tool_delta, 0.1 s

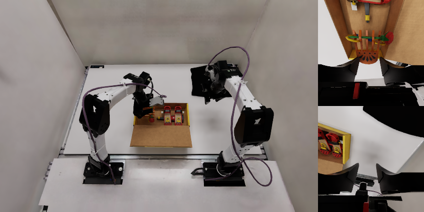R 270 781 541, -10 94 33, 97 1 26, 55. L -117 842 514, 21 98 -4, 0 -4 -100, 70. Camera 946, -2 84 54, 100 2 0

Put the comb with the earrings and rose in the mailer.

R500500500500500500499 L501498514500502501459
